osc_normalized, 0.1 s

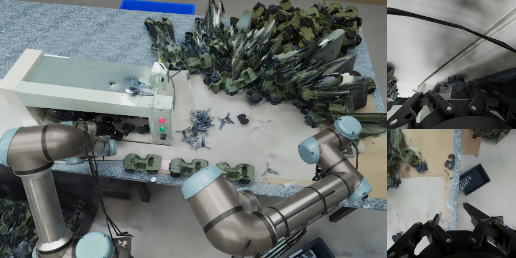R 250 -525 232, 0 0 -100, -99 13 1, 87. L 618 289 36, 39 -71 -59, 88 48 0, 88. Camera -202 -26 1269, 54 -3 -84, -5 -100 0

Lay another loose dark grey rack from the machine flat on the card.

[0.000, 0.000, 0.000, 0.000, 0.000, 0.000, -1.00, 0.004, -0.008, -0.008, 0.000, 0.000, 0.000, -0.99]
